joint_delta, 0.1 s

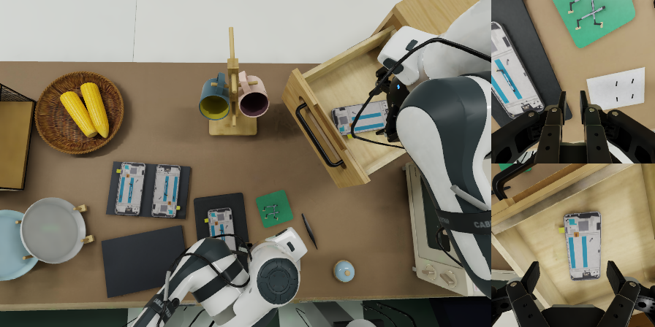R joints 0 25 11 -62 -5 86 -83, 664 -283 317, 1 -1 -100, 100 7 1, 88. L joints -37 6 -17 -123 1 128 -39, 348 -38 82, 0 -1 -100, -22 -97 1, 20. Camera 468 28 873, 16 -4 -99, -2 -100 3

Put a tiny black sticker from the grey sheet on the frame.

R477555501512498528427499 L452588481582543497421501
